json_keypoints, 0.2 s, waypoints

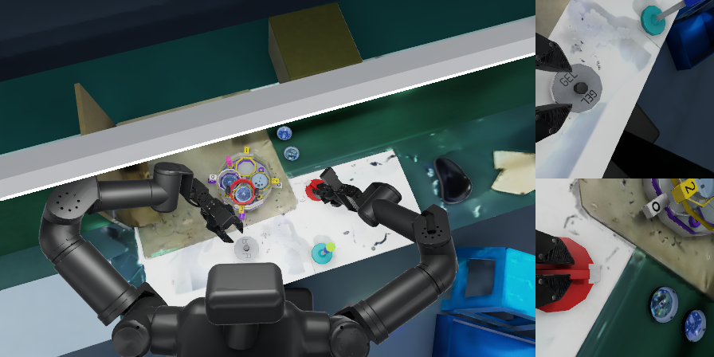R 489 -227 20, 36 45 -82, 79 -62 0, 12. L 270 67 152, -37 -44 -82, -76 65 0, 39. Camera 76 -48 1329, 32 1 -95, 6 -100 1
{"right": {"points": [446.4, -280.7, 118.3, 476.4, -217.1, 19.9, 501.6, -236.8, 20.0]}, "left": {"points": [314.3, 119.2, 251.0, 247.5, 86.2, 152.4, 292.3, 47.7, 152.6]}}

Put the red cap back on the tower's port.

{"right": {"points": [445.8, -280.5, 128.5, 480.5, -220.5, 30.1, 496.3, -232.9, 30.2]}, "left": {"points": [314.4, 119.2, 250.9, 247.1, 86.5, 152.3, 292.8, 47.3, 152.5]}}
